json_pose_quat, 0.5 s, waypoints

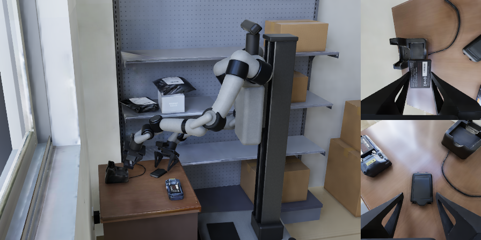R 390 -65 28, 42 54 -73, 78 -62 -2, 73. L 550 20 105, 33 -20 -92, -94 -3 -34, 45. Camera 494 1736 935, -10 -93 -34, -99 11 0
{"right": {"position": [0.390, -0.065, 0.028], "rotation": [0.168, -0.840, -0.400, -0.327], "gripper": 0.073}, "left": {"position": [0.550, 0.020, 0.105], "rotation": [0.049, -0.691, 0.695, -0.193], "gripper": 0.045}}

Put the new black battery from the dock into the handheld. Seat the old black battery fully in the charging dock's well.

{"right": {"position": [0.398, -0.062, 0.034], "rotation": [0.166, -0.838, -0.391, -0.342], "gripper": 0.074}, "left": {"position": [0.566, -0.002, 0.092], "rotation": [0.059, -0.692, 0.691, -0.201], "gripper": 0.034}}
